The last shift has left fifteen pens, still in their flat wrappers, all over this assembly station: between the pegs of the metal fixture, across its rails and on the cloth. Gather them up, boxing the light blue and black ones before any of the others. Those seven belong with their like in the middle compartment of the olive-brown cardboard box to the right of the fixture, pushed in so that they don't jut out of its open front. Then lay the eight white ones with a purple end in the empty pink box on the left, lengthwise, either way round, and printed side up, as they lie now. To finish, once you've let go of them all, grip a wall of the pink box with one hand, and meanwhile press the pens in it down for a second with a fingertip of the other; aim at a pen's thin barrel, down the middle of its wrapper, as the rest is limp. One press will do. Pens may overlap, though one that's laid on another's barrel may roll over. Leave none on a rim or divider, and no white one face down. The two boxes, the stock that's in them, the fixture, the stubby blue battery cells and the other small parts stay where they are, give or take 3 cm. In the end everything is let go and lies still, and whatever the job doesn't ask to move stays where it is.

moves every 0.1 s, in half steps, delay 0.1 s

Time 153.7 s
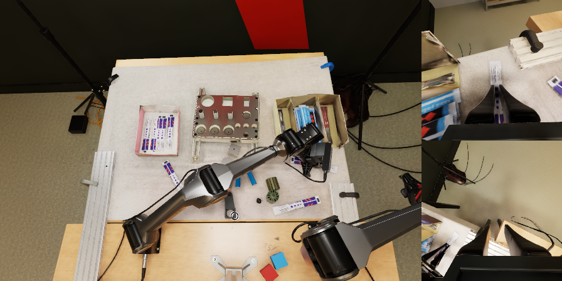C567 R632696281528595513540501408028 L583731319560578480474496403008

L504366505507498487493
L506370508508498484493
L505406506506498488493
L502442506504500492493
L501460504
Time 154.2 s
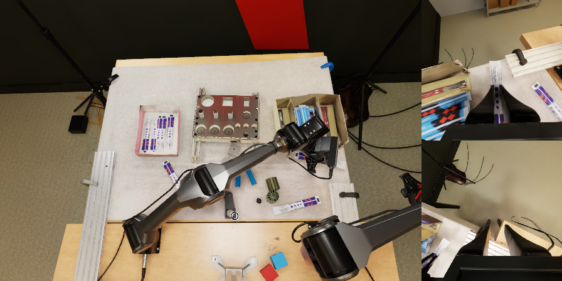C567 R632696281528595513540501408028 L584716319564575483475499403008

L501466504
L501464504
L501466504
L501470504
L501474504
